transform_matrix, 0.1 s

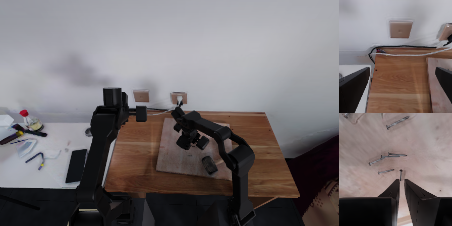R 360 -69 42, 25 -23 -94, 66 75 -1, 7. L 348 235 276, 76 0 -66, 0 -100 0, 86. Camera -118 47 838, 63 1 -77, 2 -100 0
right matrix: -0.707 0.662 0.249 0.360 0.622 0.749 -0.227 -0.069 -0.337 -0.005 -0.942 0.042; gripper: 0.007
left matrix: 0.656 0.001 0.755 0.348 0.005 -1.000 -0.002 0.235 0.755 0.005 -0.656 0.276; gripper: 0.086

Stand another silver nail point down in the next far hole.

right matrix: -0.704 0.665 0.248 0.360 0.625 0.747 -0.228 -0.069 -0.337 -0.005 -0.941 0.038; gripper: 0.008
left matrix: 0.655 0.002 0.756 0.348 0.006 -1.000 -0.002 0.235 0.756 0.005 -0.655 0.276
